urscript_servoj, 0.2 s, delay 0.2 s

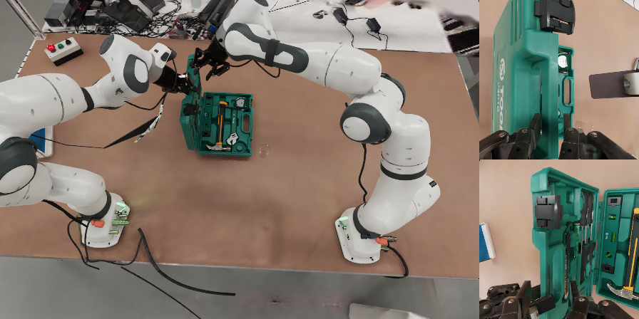R joints 33 34 20 -73 19 125 35, 465 143 338, -12 55 -83, 5 -83 -55, 48. L joints -10 -19 -25 -145 -55 146 3, 419 186 298, 22 -56 -80, 1 -82 57, 30. Camera -257 -22 1172, 41 0 -91, 5 -100 2
servoj([0.5772, 0.5899, 0.3561, -1.2758, 0.3378, 2.1837, 0.6171]) # right
rq_move(117) # right
servoj([-0.1779, -0.3364, -0.4379, -2.5246, -0.9675, 2.5437, 0.0568]) # left
rq_move(169) # left

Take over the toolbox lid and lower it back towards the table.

servoj([0.5178, 0.4067, 0.3707, -1.6207, 0.3213, 2.2289, 0.4196]) # right
rq_move(41) # right
servoj([-0.1428, -0.4121, -0.3191, -2.6189, -0.9995, 2.4585, 0.2108]) # left
rq_move(126) # left
